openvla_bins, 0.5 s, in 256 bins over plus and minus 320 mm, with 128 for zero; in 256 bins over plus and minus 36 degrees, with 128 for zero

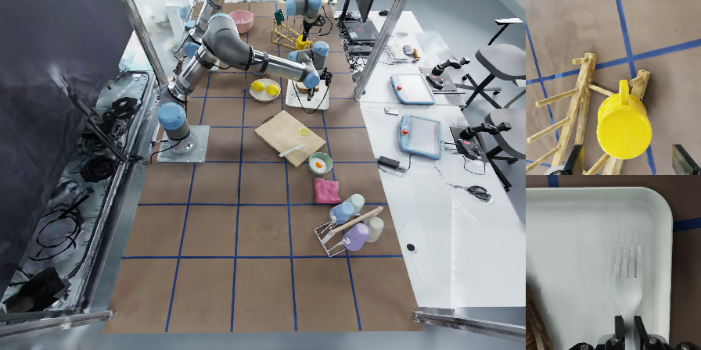R 279 -464 1362, -1 49 87, -14 86 -48, 13. L 280 -941 1515, 0 -2 100, -21 98 2, 78. Camera 1010, 1 -49 -87

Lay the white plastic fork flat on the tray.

128 129 129 128 128 128 0 128 128 128 128 128 128 226
